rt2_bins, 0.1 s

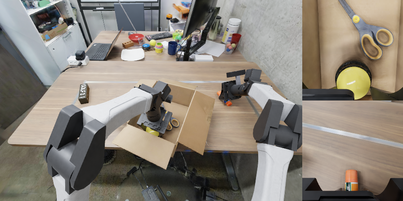R 610 -384 14, 71 23 -66, 30 -95 -2, 46. L 347 36 59, 24 -10 -97, -40 -92 -1, 70. Camera 17 26 616, 68 2 -73, 2 -100 -1

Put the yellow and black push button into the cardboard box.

0 128 128 128 128 128 128 96 128 128 128 128 128 128 65
